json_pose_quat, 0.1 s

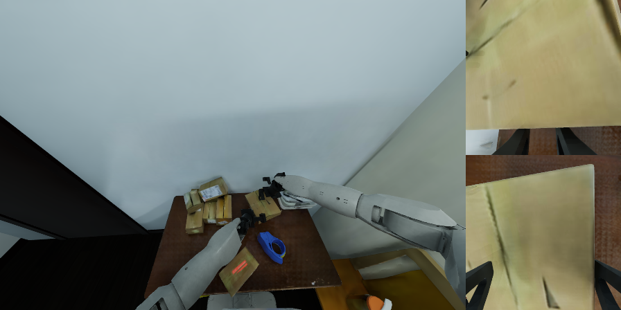R 601 -157 141, 5 25 -97, 22 -95 -23, 89. L 518 -59 102, 63 -42 -66, -77 -17 -62, 22. Base. Camera 156 61 932, 74 0 -67, 0 -100 0
{"right": {"position": [0.601, -0.157, 0.141], "rotation": [0.121, -0.986, -0.107, -0.039], "gripper": 0.089}, "left": {"position": [0.518, -0.059, 0.102], "rotation": [0.079, -0.647, 0.641, -0.405], "gripper": 0.022}, "base": [0.000, 0.000, 0.000]}

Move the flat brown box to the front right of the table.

{"right": {"position": [0.587, -0.175, 0.157], "rotation": [0.116, -0.991, -0.049, -0.043]}, "left": {"position": [0.520, -0.067, 0.119], "rotation": [0.054, -0.607, 0.682, -0.406], "gripper": 0.023}}
